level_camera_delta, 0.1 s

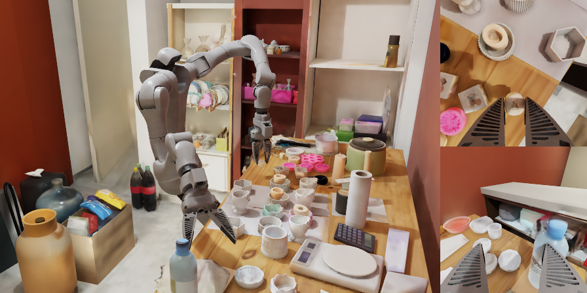R -23 618 922, 28 44 -85, -95 0 -31, 119. L 203 731 1798, 2 100 -5, -97 1 -23, 41. Base. Camera 821, 0 34 94, 100 0 0

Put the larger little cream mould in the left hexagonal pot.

R500500500 L469496454499517499487 B500500500
